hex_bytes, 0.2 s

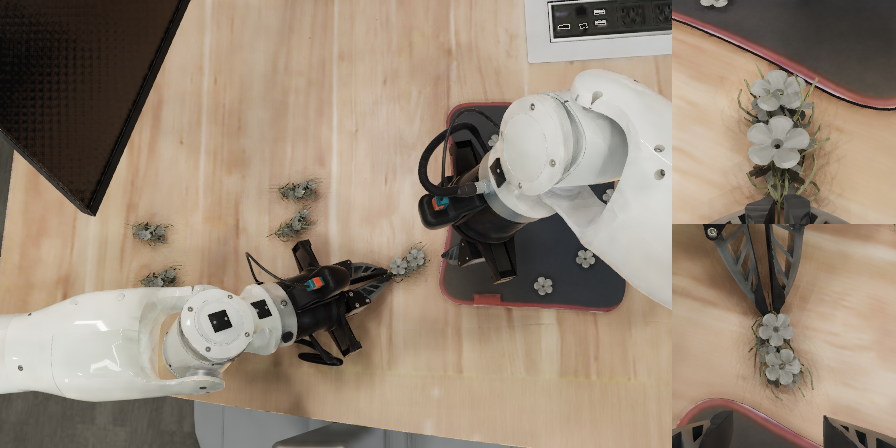R 7 726 160, -41 90 -11, -26 0 97, 33. L -84 827 130, 69 64 33, 43 0 -90, 4. Camera 842, -16 96 24, 99 17 0

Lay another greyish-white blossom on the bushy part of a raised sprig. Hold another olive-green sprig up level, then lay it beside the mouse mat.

74F80C7E77ED7FF83193A8008008007F07FF80BB57
